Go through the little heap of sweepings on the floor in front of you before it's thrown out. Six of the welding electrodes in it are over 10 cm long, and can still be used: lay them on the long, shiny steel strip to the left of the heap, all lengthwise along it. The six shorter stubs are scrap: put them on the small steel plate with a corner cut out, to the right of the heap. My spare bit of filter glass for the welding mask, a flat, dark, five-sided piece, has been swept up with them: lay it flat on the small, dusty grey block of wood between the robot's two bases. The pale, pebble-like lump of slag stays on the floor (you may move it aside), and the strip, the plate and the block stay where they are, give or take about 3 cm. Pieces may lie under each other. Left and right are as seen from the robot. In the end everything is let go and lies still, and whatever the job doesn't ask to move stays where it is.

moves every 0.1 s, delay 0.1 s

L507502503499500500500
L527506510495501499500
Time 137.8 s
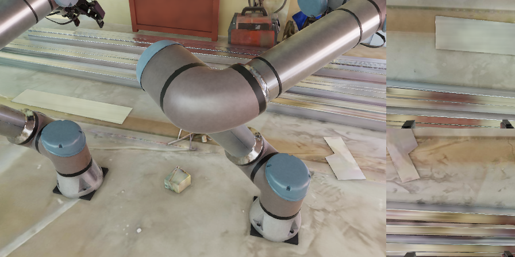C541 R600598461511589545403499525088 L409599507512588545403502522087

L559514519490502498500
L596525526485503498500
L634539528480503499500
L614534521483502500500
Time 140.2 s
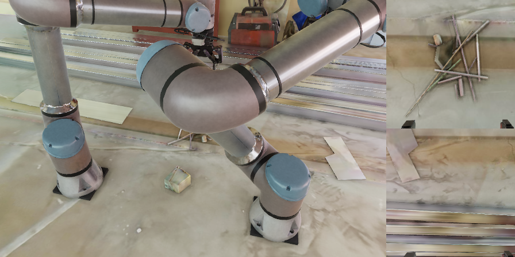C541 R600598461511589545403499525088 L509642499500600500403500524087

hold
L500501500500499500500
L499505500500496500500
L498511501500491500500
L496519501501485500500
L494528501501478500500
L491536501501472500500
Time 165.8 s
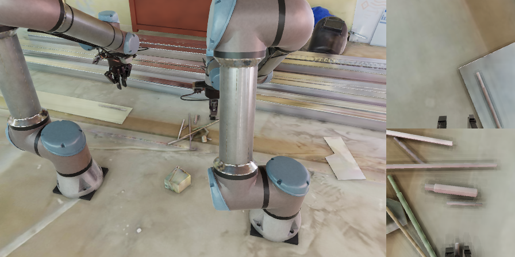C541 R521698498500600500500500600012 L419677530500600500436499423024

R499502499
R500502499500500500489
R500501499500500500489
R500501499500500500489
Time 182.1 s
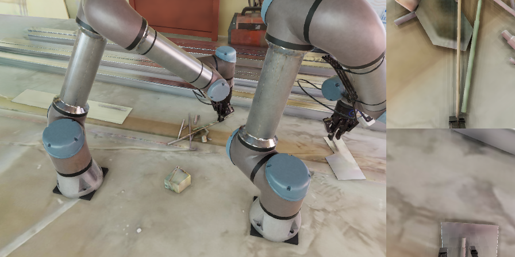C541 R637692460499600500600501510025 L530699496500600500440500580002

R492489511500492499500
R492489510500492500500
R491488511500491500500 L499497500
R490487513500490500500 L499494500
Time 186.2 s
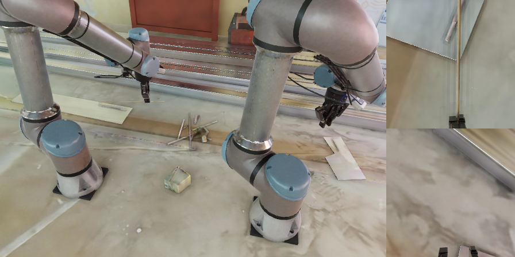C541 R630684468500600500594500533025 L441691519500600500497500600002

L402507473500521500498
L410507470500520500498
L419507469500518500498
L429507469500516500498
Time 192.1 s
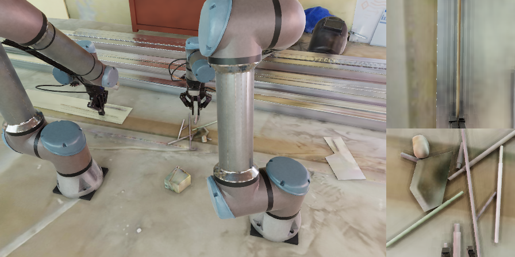C541 R502691496500600500401500511014 L399696503500600500530500595002

R498510486 L500506500500500500510
R499511488 L500503499500500500510
R499513489 L499502499500500500510
R499515492 L499498499500500500505
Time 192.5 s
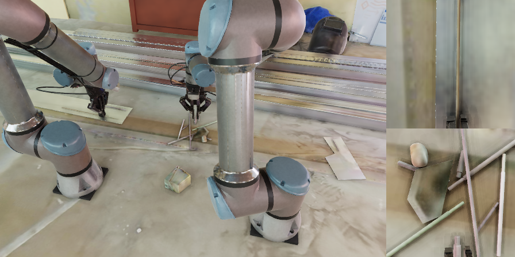C541 R502693493500600500401500511014 L399698503500600500530500595014

R500518495 L500494499
R500517498 L500489500
R500514501 L500484500
R500510505 L505483503500501500512
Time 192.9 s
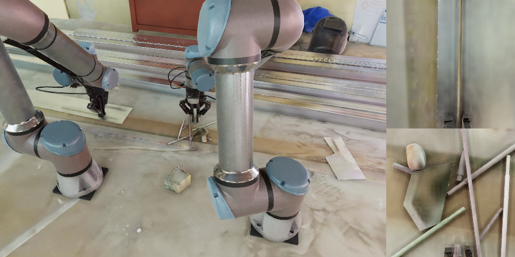C541 R501697492500600500401500511014 L399696503500600500530500595012

R500507508 L509483504500503500512
R500504508 L513484506500505500512
R501501507 L516484506500506500512
R501501505 L518484507500507500507
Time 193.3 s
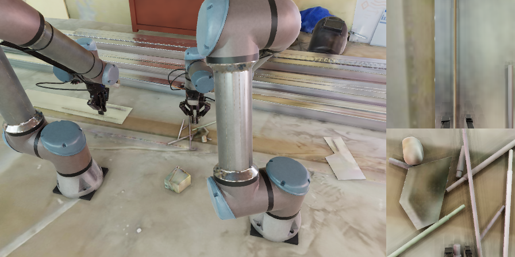C541 R501699493500600500401500511014 L401692504500600499533500595024

R501500503 L519485507500507500500
R501500502500501500487 L519485507500508500500
R501500501500501500487 L519485506501508500500
R501500501500501500487 L519485506501508500500
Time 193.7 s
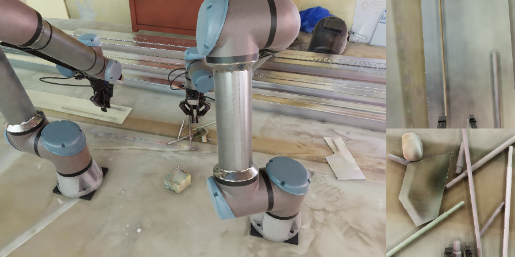C541 R501699494500600500401500511014 L405689506500600499538501592024

L519485506501507500500
R501500500500500500493 L515488505500506500500
R500500499500500500492 L514489504500505500500
R500500499500500500492 L513490504500505500500
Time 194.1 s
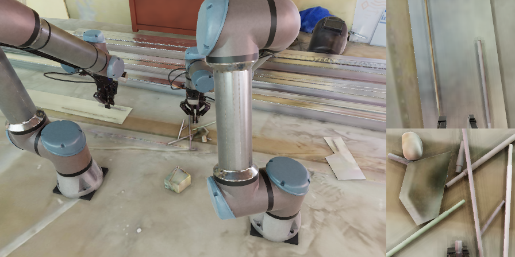C541 R502699494500600500401500512008 L410686507500600500544500590024

L512490503500505500500
R500497499 L514489504500505500500
R500494499 L516488504500506500500
R500488499 L517487504500506500500
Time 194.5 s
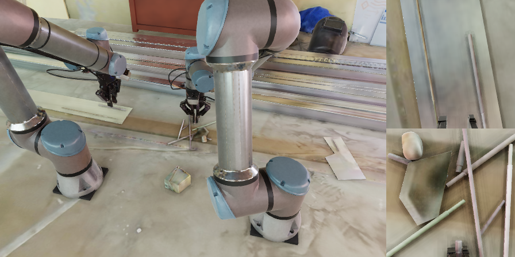C541 R502699494500600500401500512008 L413684507500600500547500588024

R500483500 L519486504500507500500
R500479501 L519485504500507500500
R499476502 L520485504500507500500
R499481501 L515488503500506500500
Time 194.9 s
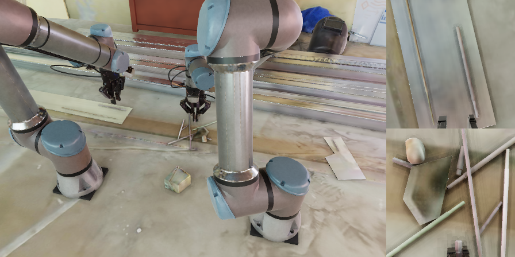C541 R502695494500600499401500512008 L417681508500600499552500585024

R500486501 L510492502500504500500
R500491501 L506495501
R500495501 L503497501
R500497501 L502498501
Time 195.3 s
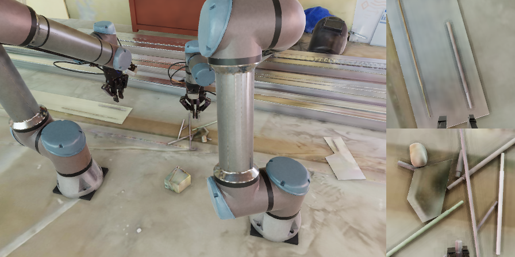C541 R502692494500600499401500512008 L419679509500600499555501583024

R499498501 L501498501
R499498501
hold
hold
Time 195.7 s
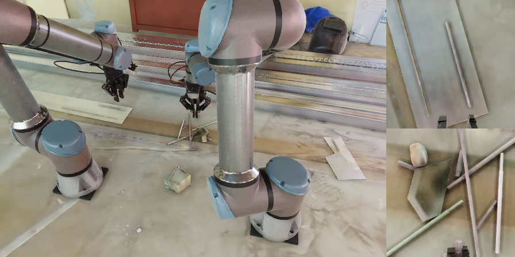C541 R502692494500600500401500512008 L420679509500600499555501583024

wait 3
R503501501500501500492
R510501503500505500492
R522501508500511500492
R538501513500520500492
R554501517500528500492
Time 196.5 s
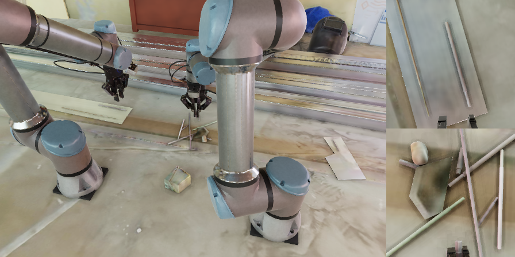C541 R504691495500600500401500517008 L420679509500600499555500583024

R570502519500537500492
R585502520500545500492
R599502519500552500492
R611502516500558500492
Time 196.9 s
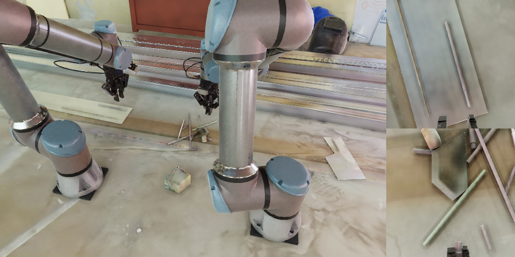C541 R522692500500600500412500547008 L420679509500600500555500583024

R622502511500563500492
R630503504500568500492
R602502500500553500492
R605502494500556500492
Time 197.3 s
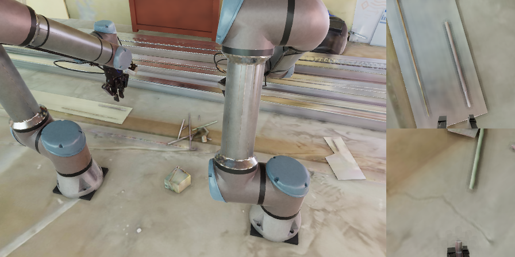C541 R551692503500600500447500585008 L420679509500600500555500583024

R610502486500559500492
R621503478500566500492
R630503468500572500492
R601503472500557500492
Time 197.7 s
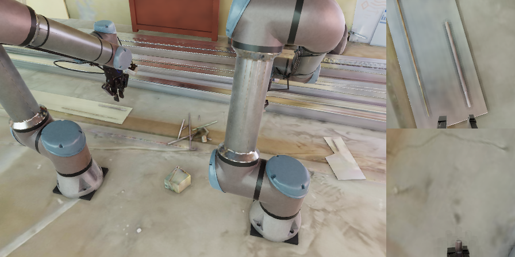C541 R577692500500600500495500600008 L420679509500600500555500583024

R601503465500558500492
R600503458500559500492
R605503449500564500492
R606503441500568500492
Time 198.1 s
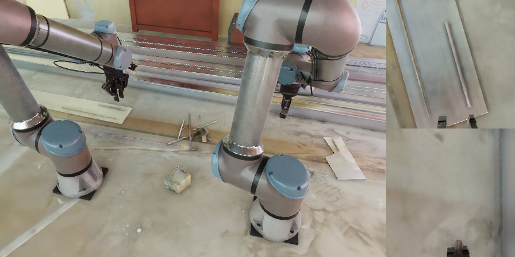C541 R602693491500600500544500590008 L420679509500600500555500583024

R602503435500568500492
R594503433500565500492
R584503433500561500492
R573503435500556500492
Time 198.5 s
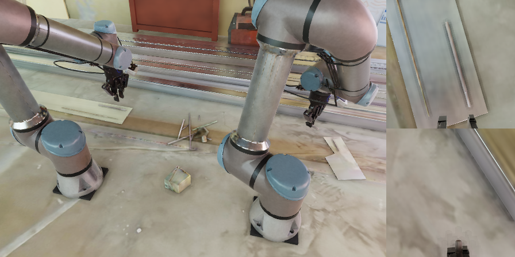C541 R626693476500600500585500553008 L420679509500600499555500583024

R562502440500549500492
R550502447500542500492
R539502457500533500492
R527502468500524500492
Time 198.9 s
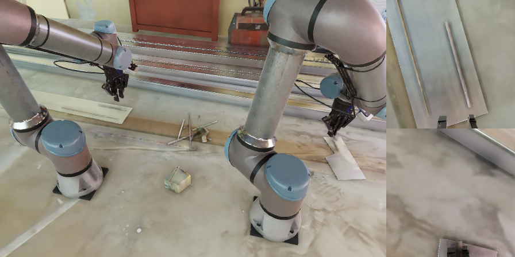C541 R641694462500600500599500516008 L420679509500600499555500583024

R517501479500515500492
R509501487500509500492
R505501493500505500492
R502501496
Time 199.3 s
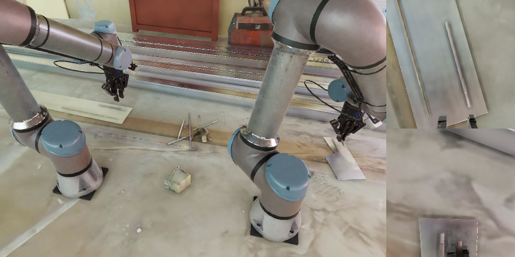C541 R645694458500600500600500504008 L420679509500600499555500583024

R501501498
R500501498
hold
hold
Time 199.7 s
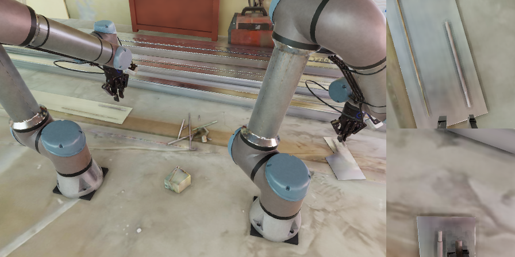C541 R645694457500600500600500502008 L420679509500600499555500583024

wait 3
L508500501500503500500
L531503503500511500500
L565506504500524500500
L604510501501537500500
L639515492501549500500
L617513490501541500500
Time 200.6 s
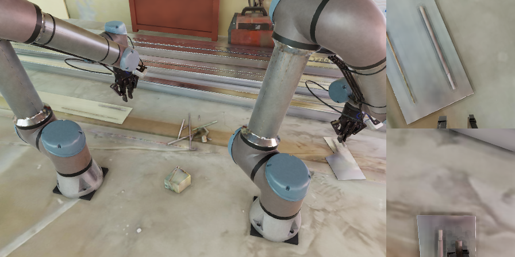C541 R645694457500600500600500502008 L437681509500600499572501570024

L633516476500546500500
L597513478500534500500
L611516465500539500500
L617519453500542500500
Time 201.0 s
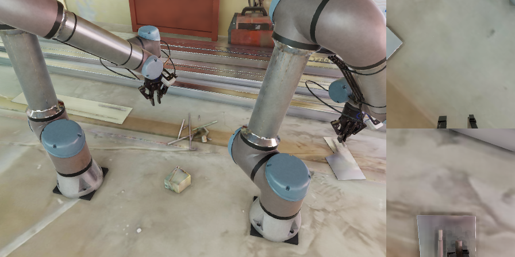C541 R645694457500600500600500502008 L465684505499600500591501541024

L594515459500534499500
L590516454500533499500
L569513460500526499500
L549509471500518500500
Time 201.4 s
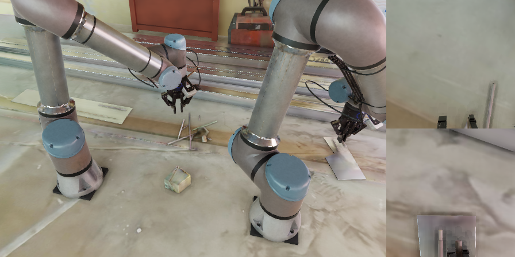C541 R645694457500600500600500502008 L488688494500600500599500513024

L531506481500511500500
L517503489500506500500
L509501495500503500500
L505500498
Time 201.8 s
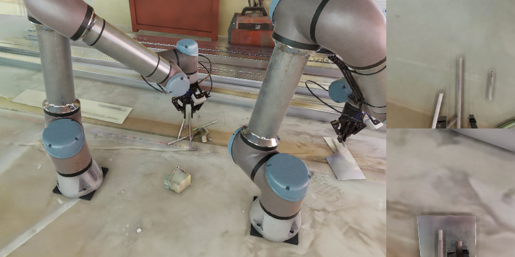C541 R645694457500600500600500502008 L495690490500600500600500504024

L503500499
hold
hold
hold
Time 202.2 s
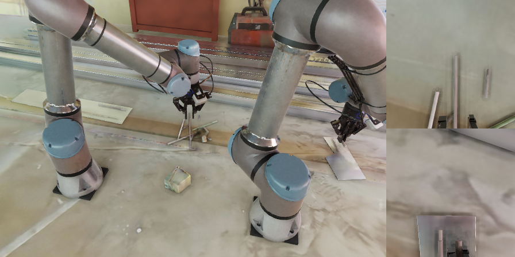C541 R645694457500600500600500502008 L496690489500600500600500503024

hold
hold
R500506500 L499503504500500500485
R499512500 L499506508500500500485
R499513500 L499510511500500500485
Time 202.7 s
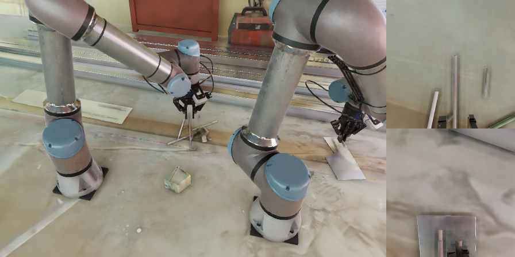C541 R645694457500600500600500502008 L496690490500600500600500502024

R498513499 L499512513
R498510499500499501514 L499515512500500500492
R498507499500499501508 L499516510
R499505499500499501508 L499518507
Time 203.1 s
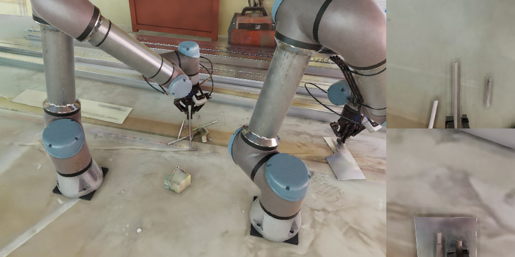C541 R645697457500600500600500503008 L496693492500600500600500502009

R499504499500500500508 L499519505
R499499499500500500505 L499517503
R499495499 L498515501
R500489499 L498510501
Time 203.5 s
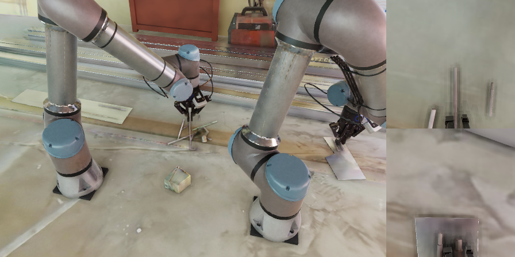C541 R645697457500600500600500503016 L496697493500600500600500502010

R500484499 L498507500
R497483503500498500509 L498504501
R494482507500496500509 L498503501
R490483510500493500509 L498502500500499500490
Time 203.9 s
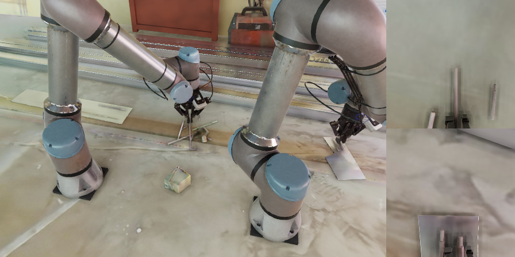C541 R644694457500600500600500503016 L496699494500600500600500502010

R487484512500491500509 L498501500500499500490
R486484513500491500505 L499501500500499500490
R486485513500491500500
R489488511500493500500 L500500500500500500495
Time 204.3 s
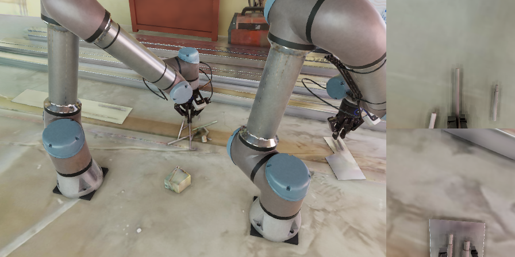C541 R641691460499600500599501510025 L496699494500600500600500503003

R490488510500493500500
R490489510500493499500
R491489509500493499500
R489488510500493499500 L500497500
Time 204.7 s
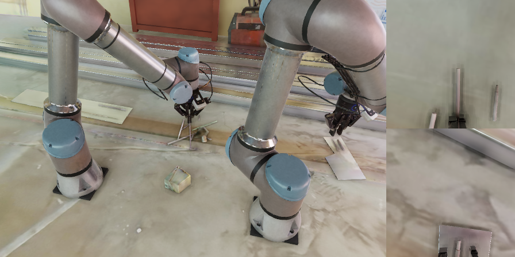C541 R638688462499600500599501516025 L496699494500600500600500503003

R488487510500492500500 L500494500
R487486511500491500500 L500488500
R486485512500491500500 L500483500
R485485512500490500500 L501478500
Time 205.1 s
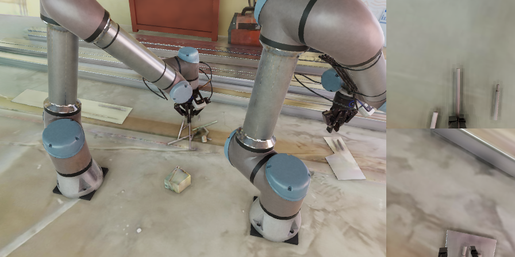C541 R636686464500600499597501523025 L496698493500600500600500503003

R484485513501490500500 L501476500
R488488510501492500500 L501481500
R492491507501495500500 L501486501
R495494504500497499500 L501491501
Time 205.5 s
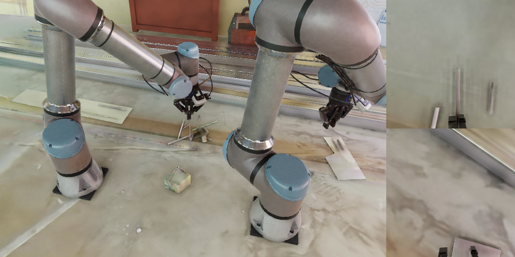C541 R632683467499600500595501530025 L496693493500600500600500503003

R498496503 L501495501
R499497502 L501496500
R500497501 L501497500
R500498501 L501498500
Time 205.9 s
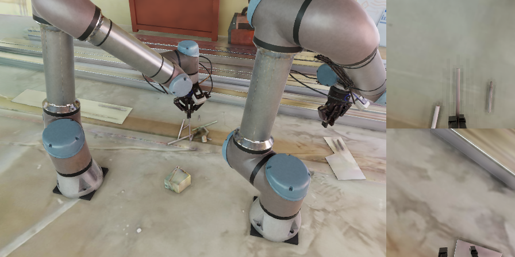C541 R632682467500600500595500531025 L496692493500600500600500503003

hold
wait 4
L496500504500498500497
L483501515500494500497
L463501532500487500497
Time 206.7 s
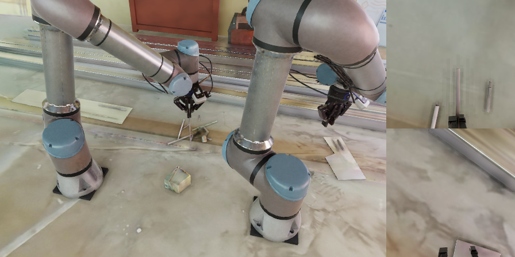C541 R632682468500600500595500531025 L495692494500600500600500503003

L437502550500478500497
L410503564500470500497
L383503572500462500497
L402503557500469500497
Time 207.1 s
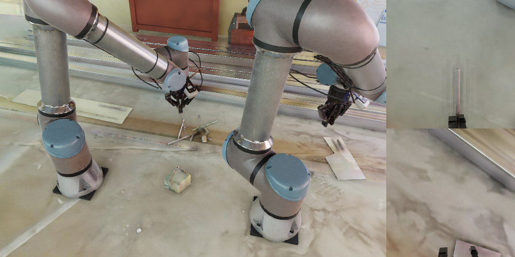C541 R632682468500600500595500531025 L480692507500600500597500522003

L384503555500465500497
L368503550500461500497
L391503538500468500497
L373503533500463500497
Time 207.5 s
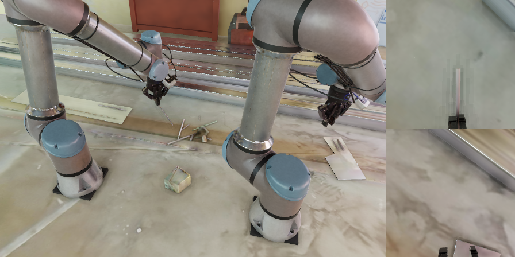C541 R632682468500600500595500531025 L452692521500600500586500550003

L361503524500460500497
L387503516500468500497
L376503507500465500497
L373503497500463500497
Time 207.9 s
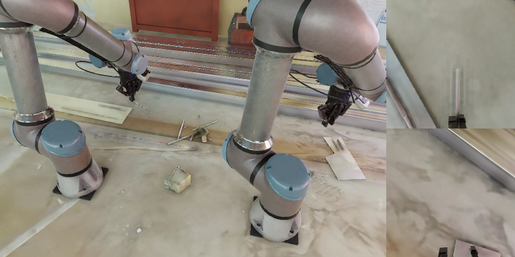C541 R632682468500600500595500531025 L422693527500600500568500573003

L399503495500471500497
L397503488500470500497
L405503483500472500497
L413503481500474500497
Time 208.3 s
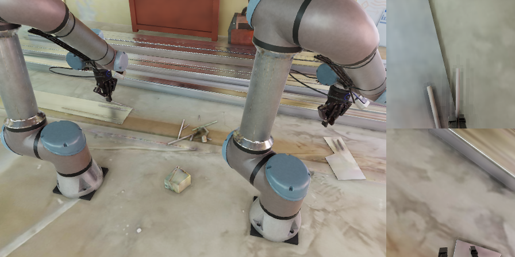C541 R632682468500600500595500531025 L396694526500600500547500588003

L430502482500479500497
L452502486500485500497
L471501491500491500497
L485501495500495500497
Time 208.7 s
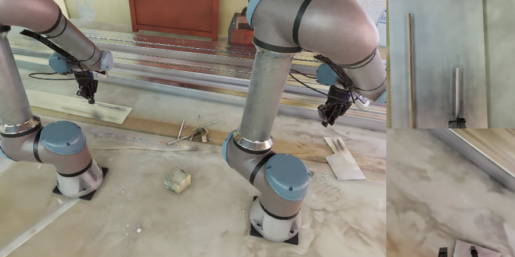C541 R632682468500600500595500531025 L381694522500600500532500595003

L492501497
L496501498
L498501498
hold
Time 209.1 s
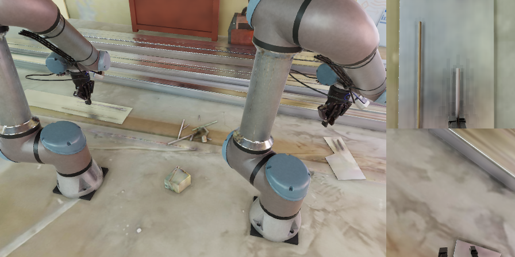C541 R632682468500600500595500531025 L379694522500600500530500595003

hold
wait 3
R498500502500498500500
R494500507500494500500
R486500514500487500500
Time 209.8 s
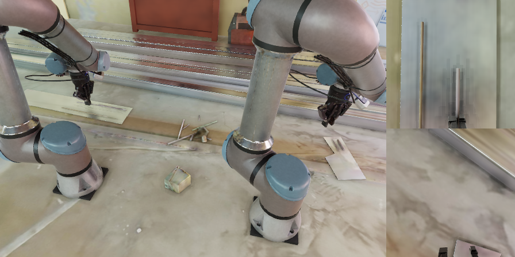C541 R632682468500600500595500532025 L379694521500600500529500596003

R477501524500479500500
R467501533500470500500
R456502542500461500500
R444502549500453500500
